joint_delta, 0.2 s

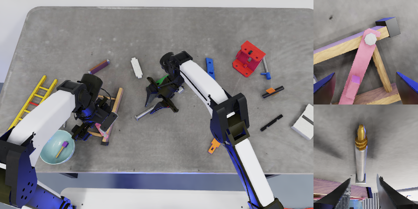R joints 30 152 135 -78 -47 81, 361 49 31, -44 59 -68, -81 -59 1, 28. L joints -15 96 65 -58 0 108, 281 232 59, -2 0 -100, -85 53 2, 64. Camera 13 15 839, 41 1 -91, 2 -100 0

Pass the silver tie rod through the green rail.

R512486461549499525501 L500500500500500500501
